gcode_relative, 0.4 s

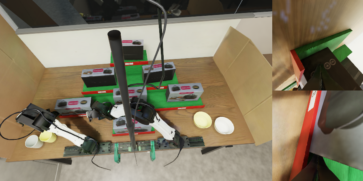R 265 266 31, 43 59 -68, 77 16 62, 0. L 264 529 47, 61 -45 -65, 79 28 54, 0. Camera -188 -26 972, 54 -1 -84, -6 -100 -3

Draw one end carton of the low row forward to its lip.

T1 G91 G1 X30.8 Y-39.6 Z-33.8 A-7.1 B-1.1 C-7.4 S0.0
T2 G91 G1 X5.1 Y33.7 Z13.4 A7.6 B-2.8 C0.9 S0.0
